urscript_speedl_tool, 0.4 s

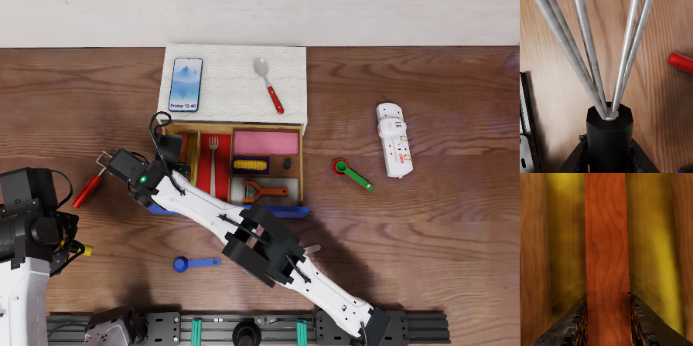R -205 840 294, 2 86 51, 100 1 -5, 25. L -385 673 88, -41 91 6, 17 1 98, 20. Camera 866, 1 95 32, 100 -1 0

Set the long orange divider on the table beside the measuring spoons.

speedl(in_tool([0.001, 0.003, -0.025, 0.00, 0.14, -0.03]), a=5) # right
rq_move(255) # right
speedl(in_tool([0.000, 0.000, 0.000, 0.00, 0.00, 0.00]), a=5) # left
rq_move(255) # left
